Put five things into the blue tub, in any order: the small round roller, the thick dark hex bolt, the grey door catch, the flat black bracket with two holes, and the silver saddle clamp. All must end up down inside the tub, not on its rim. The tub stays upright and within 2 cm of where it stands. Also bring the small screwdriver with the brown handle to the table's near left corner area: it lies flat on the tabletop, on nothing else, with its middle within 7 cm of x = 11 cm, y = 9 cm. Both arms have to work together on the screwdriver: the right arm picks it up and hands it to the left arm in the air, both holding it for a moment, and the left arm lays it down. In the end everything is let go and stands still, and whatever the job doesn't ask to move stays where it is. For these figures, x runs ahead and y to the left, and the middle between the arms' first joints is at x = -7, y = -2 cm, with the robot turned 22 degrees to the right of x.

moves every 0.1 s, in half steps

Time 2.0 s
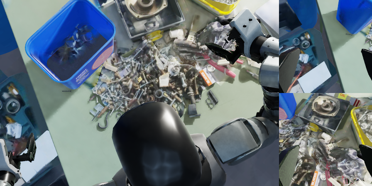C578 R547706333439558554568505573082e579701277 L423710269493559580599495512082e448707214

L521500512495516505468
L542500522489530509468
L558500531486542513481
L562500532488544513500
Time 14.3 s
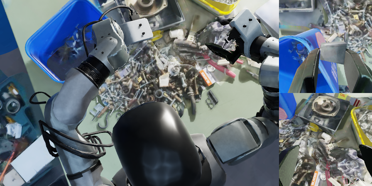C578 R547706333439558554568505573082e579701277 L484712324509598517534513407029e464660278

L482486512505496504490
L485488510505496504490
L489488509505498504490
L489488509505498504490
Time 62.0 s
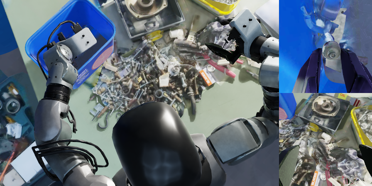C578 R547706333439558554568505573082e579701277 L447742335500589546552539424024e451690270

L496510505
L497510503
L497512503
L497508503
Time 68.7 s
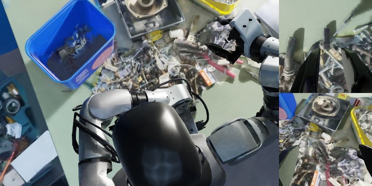C578 R547706333439558554568505573082e579701277 L523747284505599484407499464027e477687281

L505500495
L505498497
hold
hold
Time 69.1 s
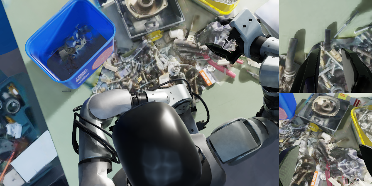C578 R547706333439558554568505573082e579701277 L523747284506598483407500464027e477687281

hold
hold
L510522488500502500493
L517542476500502500493
L511538482502500501495
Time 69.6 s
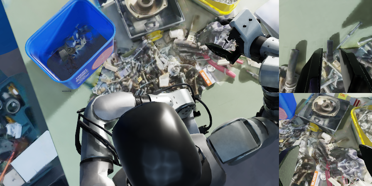C578 R547706333439558554568505573082e579701277 L526751280507598482406500465021e479690280

L501528498
L498524501
L496520501
L498512499
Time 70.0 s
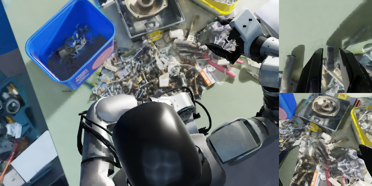C578 R547706333439558554568505573082e579701277 L526754280507598483407500463020e480692279

L498506501501502502480
L498504501501502502480
L498504501501502502490
L498504499502502501491
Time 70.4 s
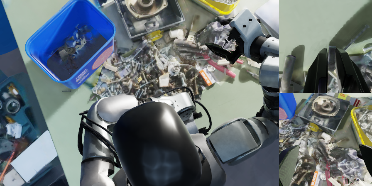C578 R547706333439558554568505573082e579701277 L526754280506598483407500464010e480692279

L498502501500500500491
L498488501
L498474499
L501450498
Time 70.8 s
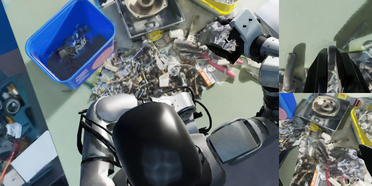C578 R547706333439558554568505573082e579701277 L526753281506599484406500465010e480691280

L501434498
L503450497
L503476497
L503492497
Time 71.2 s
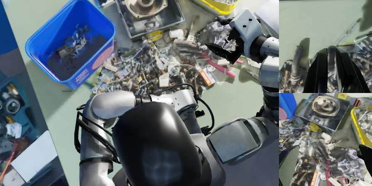C578 R547706333439558554568505573082e579701277 L526745281506598484407500465010e478687281

L501496498
L500496500
hold
hold
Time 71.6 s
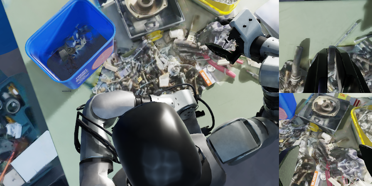C578 R547706333439558554568505573082e579701277 L526745280506598483407500464010e478687281

hold
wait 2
L472480517504486499491
L445462534508470500490
L433452539509464498490
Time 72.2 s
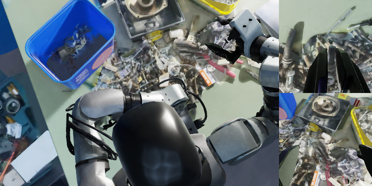C578 R547706333439558554568505573082e579701277 L519741285508599487411501453010e472684281

L443454532507468498490
L458464526505474497491
L450460532507470498491
L439454539509464498490
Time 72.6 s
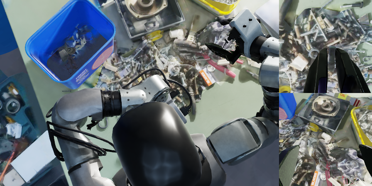C578 R547706333439558554568505573082e579701277 L508734291511599493423504437010e461679279

L427446546509460498490
L429446547509460498490
L429446547509460496490
L428444548511458497490
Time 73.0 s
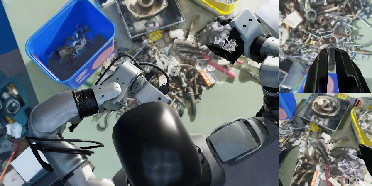C578 R547706333439558554568505573082e579701277 L495724299512599501441509420010e451674274

L431448547509460498490
L438452543509464498490
L448462537507470498490
L448464537509470498490e486470482
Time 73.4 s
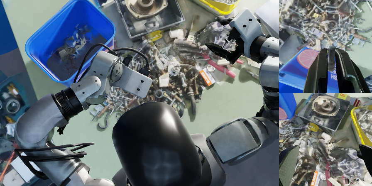C578 R547706333439558554568505573082e579701277 L484717306512599508459513410010e446670269

L443464540508468500490e490470483
L444472536506470500490
L442482538504470499490
L434480542506468500490
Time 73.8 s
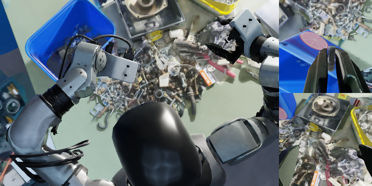C578 R547706333439558554568505573082e579701277 L475712312511598513475516404010e445667267

L439482539508470500491
L437486540508470500491
L429488545510468501491
L432492541508470502491
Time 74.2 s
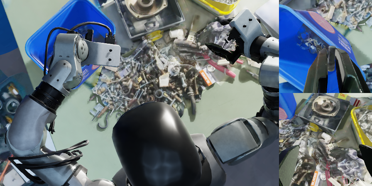C578 R547706333439558554568505573082e579701277 L465710318509598519493520402010e444667266

L430498543508468502491
L427502544508466502491
L437504539508470502491
L436514536508466502491
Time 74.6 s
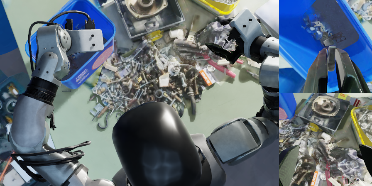C578 R547706333439558554568505573082e579701277 L455711325506597524510523403010e445668268

L433526537510462503491
L441548533510456501491
L449562525512456503491
L467546514508468502491
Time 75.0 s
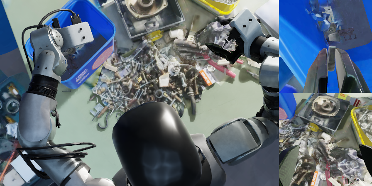C578 R547706333439558554568505573082e579701277 L447720329500596529532527409010e447674270

L478546511508474502491
L485556510508474502491
L488566507506474502491
L486536506505482504491
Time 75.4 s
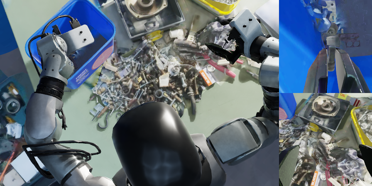C578 R547706333439558554568505573082e579701277 L446731330496595531544530415010e448680271

L486526504505490504491
L491528504
L495534503
L495528505
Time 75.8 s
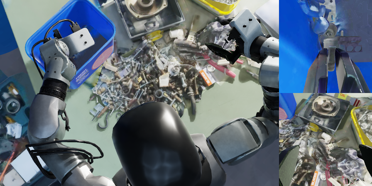C578 R547706333439558554568505573082e579701277 L445737330495595532546531417010e449683271

L493522504
L493516504
L493512504
L493510504
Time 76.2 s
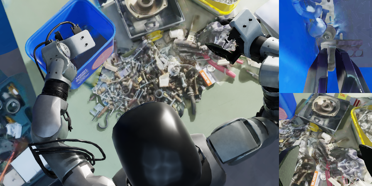C578 R547706333439558554568505573082e579701277 L445740330496594533547531417010e450685271

L493510502
L493510502
L493512502
L493506502
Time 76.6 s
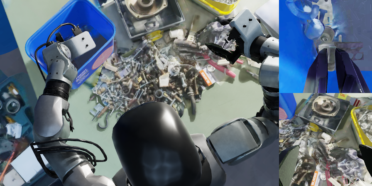C578 R547706333439558554568505573082e579701277 L445743330496594533547531417010e451686272

L493500502501500504514
L493498502501502504512
L491498502501500504509
L491498502
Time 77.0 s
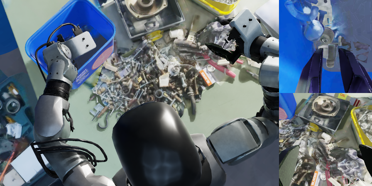C578 R547706333439558554568505573082e579701277 L445743331496594533546531417020e451687272

L491498502
L492498500
L494498500
hold
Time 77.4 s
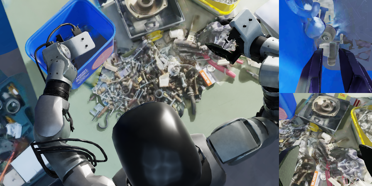C578 R547706333439558554568505573082e579701277 L444743331495594533546532417020e451687272

hold
hold
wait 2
R507504498499500498460 L502470501
R514510494497498495460 L500440500
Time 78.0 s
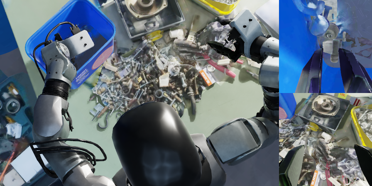C578 R547706333439558554568505573068e579701277 L444741331494594533546532418020e451686272

R519512491496498493460 L504422499
R514506496497498495479 L509448496
R516506496497500495492 L510450494499504498500
R518508495497500495500e517482482 L508440494501508496500
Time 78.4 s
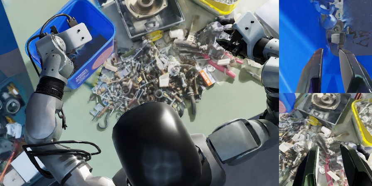C578 R550709331441563551568505573028e580700275 L443728331493594534545533417020e448679271

R523510492496498493500e521480477 L507426496503510497500
R520510489496494493500 L514434496508522494500
R524512490496496493500 L518442495513532491500
R530516490494498490500 L527452491518542488500
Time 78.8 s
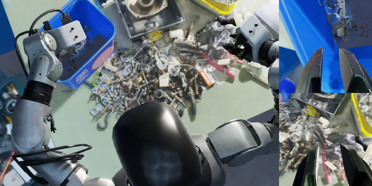C578 R554712329443568547567504574028e583697271 L443716330499592540536537414020e443673266

R530516488494498490500 L541458489522546489500
R532516488495498488500 L550468483522546489500
R534514489495496488500e517476476 L555476480522546489500
R534514489495496488500e517472478 L558480479522546488500e476520458
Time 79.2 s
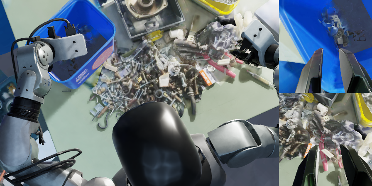C578 R560716326448574543566503575028e586695267 L449712327515586548516546412020e438673258

R530514490496496493500 L559484475522546488500e480524459
R527514491496498493500 L557482474525544491500
R530516490496498491500 L557478474527544491500
R530518488495496488500 L561484469525544491500
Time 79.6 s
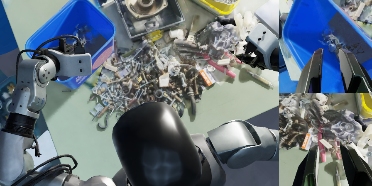C578 R565718324451578539564502577028e587691264 L457711322532579552497556417020e435676251

R532520488493496488500e510476486 L561490467524544490500
R530522488493498488500e510474486 L559490467524544490500
R528522487493498490500 L561490469524544490500
R526520489494498492500 L560490471524544490500
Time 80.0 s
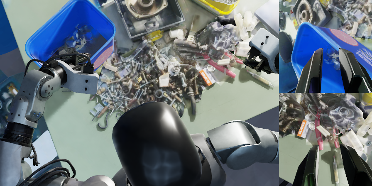C578 R570723322456583534563501578028e589688262 L467711316550570551480567428020e434678247

R530520490494496490500 L559490473524542490500
R530522488493496490500 L559490475524542490523
R532524488493496488500 L560490479524542490523
R533524486493498488500 L561492482524542490513
